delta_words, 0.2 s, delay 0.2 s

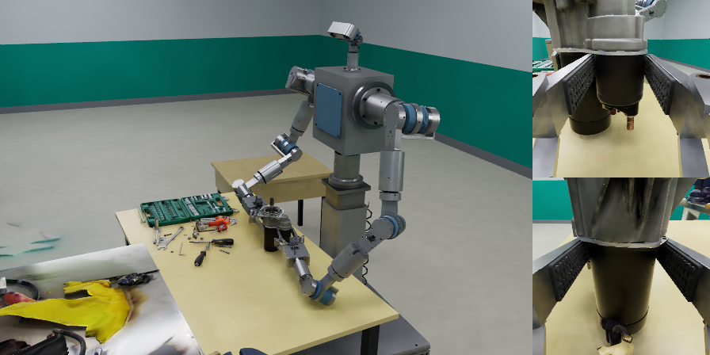R 21 867 1810, 41 15 -90, -91 1 -41, 63. L 73 865 1769, -18 -7 98, 98 -1 18, 48. Camera 968, 0 34 94, 100 0 0

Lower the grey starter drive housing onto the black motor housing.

R left 2 down 3 away 2 tipaway 1 close 42 L right 1 up 11 away 1 tipaway 0 close 43
